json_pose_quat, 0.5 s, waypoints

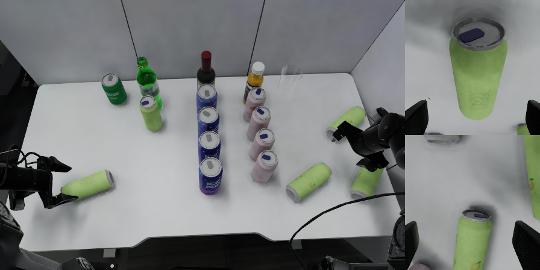R 313 -398 153, 24 -1 -97, -75 -64 -17, 82. L 253 390 92, 18 -47 -87, 93 36 0, 87. Camera -3 11 870, 46 -1 -89, -2 -100 0
{"right": {"position": [0.313, -0.398, 0.153], "rotation": [0.045, -0.897, 0.425, -0.111], "gripper": 0.082}, "left": {"position": [0.253, 0.390, 0.092], "rotation": [0.213, 0.548, 0.795, -0.148], "gripper": 0.087}}

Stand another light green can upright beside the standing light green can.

{"right": {"position": [0.288, -0.472, 0.102], "rotation": [-0.080, -0.935, 0.344, -0.023]}, "left": {"rotation": [0.214, 0.548, 0.795, -0.148], "gripper": 0.088}}
